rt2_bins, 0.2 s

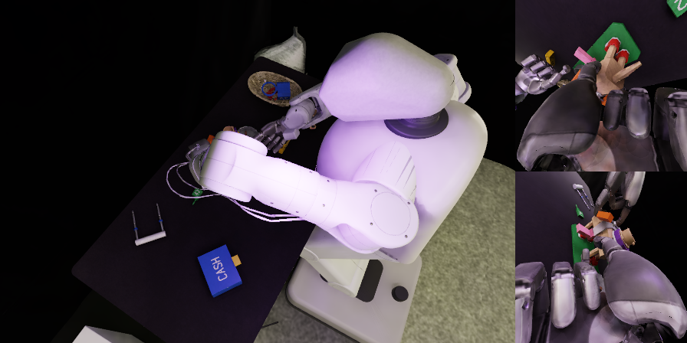R 435 -18 91, 32 94 -15, -6 18 98, 20, tips -45 -80 198, -43 -106 197, -25 -77 96, -5 -81 91, 14 -87 80. L 518 107 101, -1 -26 -97, 100 -7 0, 55, tips -48 64 200, -48 131 199, -22 72 103, -2 75 100, 16 82 87. Camera 62 534 1045, 27 -43 -86, -85 -53 0

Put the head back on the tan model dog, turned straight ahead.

0 117 93 142 109 103 157 194 128 128 128 128 128 128 128 128 128 128 128 128 128 128 128 128 128 131 128 128 128 148 128 128 128 128 128 128 128 128 128 128 128 128 128 128 128
